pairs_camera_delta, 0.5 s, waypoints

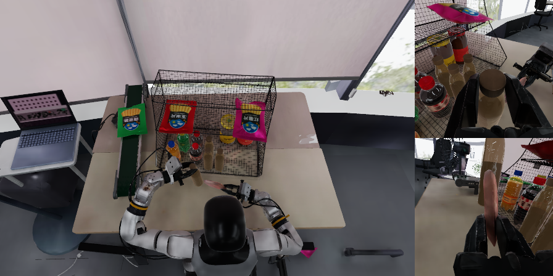R 68 213 1065, -96 -21 20, 27 -88 38, 10. L -54 115 987, 87 -28 41, 47 72 -51, 26. Camera 1129, -1 -55 -83

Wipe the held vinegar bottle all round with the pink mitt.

R: position x=-5 y=-47 z=-17 rotation rx=+20.7 ry=+12.8 rz=+2.9 grip=-10 | L: position x=-38 y=+3 z=-11 rotation rx=+1.3 ry=-12.0 rz=-18.4 grip=-26
